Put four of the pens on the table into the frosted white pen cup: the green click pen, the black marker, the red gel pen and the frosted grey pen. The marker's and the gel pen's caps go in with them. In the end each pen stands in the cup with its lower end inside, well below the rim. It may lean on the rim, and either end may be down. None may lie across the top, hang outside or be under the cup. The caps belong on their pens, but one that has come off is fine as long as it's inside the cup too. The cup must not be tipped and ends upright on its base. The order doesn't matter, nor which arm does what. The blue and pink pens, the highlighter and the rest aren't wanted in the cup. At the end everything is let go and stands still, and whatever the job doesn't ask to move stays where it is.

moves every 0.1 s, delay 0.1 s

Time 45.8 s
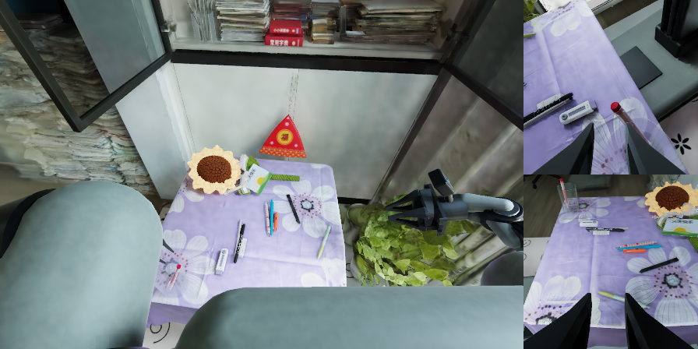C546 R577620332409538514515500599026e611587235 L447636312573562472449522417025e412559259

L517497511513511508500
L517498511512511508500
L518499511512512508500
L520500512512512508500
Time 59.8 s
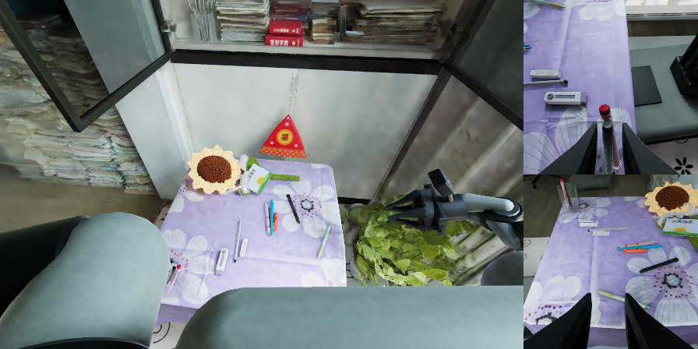C546 R577620332409538514515500599026e611587235 L448640308582556489487500401019e409552254

L481490509503505502500
L482488513507510505500
L491488516510513507500
L498492513511514508500
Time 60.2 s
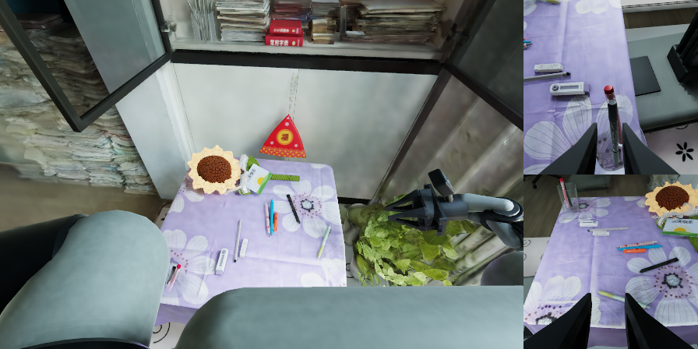C546 R577620332409538514515500599026e611587235 L441638311578561486479504402019e409552254

L505495511511516508500
L511494512512516507500
L514494515512516507500
L516495516512515508500
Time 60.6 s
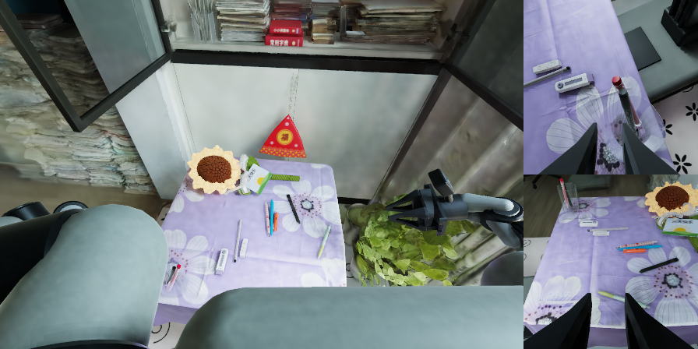C546 R577620332409538514515500599026e611587235 L442637315565573480458513410019e409553255

L520497516512515508500
L521498517512514508500
L522499518512514507500
L523499518512515507500
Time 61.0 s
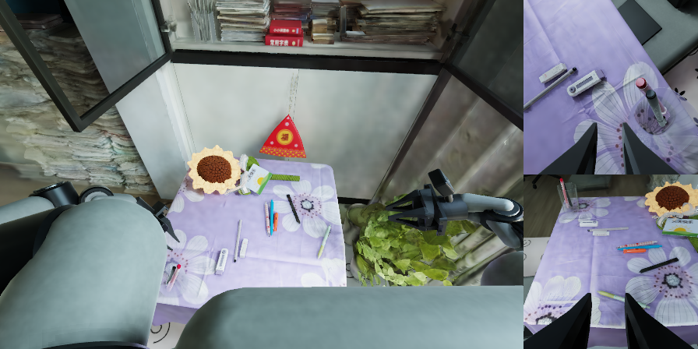C546 R577620332409538514515500599026e611587235 L449637320551583480438520424019e410556256

L525500517511515508500
L526501516511515509500
L526502516511515509500
L526503516511515508500
